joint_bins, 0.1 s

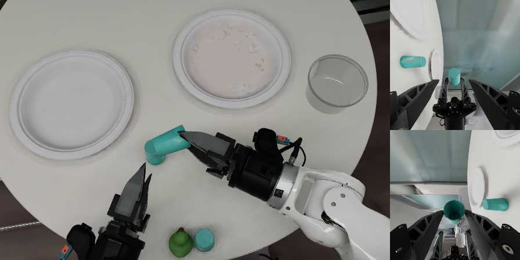R joints -114 -63 78 -113 103 25 8, 384 -32 152, 70 72 -1, 0 -1 -100, 38. L joints 127 -86 -88 -117 -86 34 -12, 347 44 151, 79 -62 -1, 1 0 100, 60. Camera 168 20 750, 35 -12 -93, -31 -95 0

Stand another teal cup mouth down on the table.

128 128 128 128 128 128 128 0 122 125 132 131 130 126 132 212
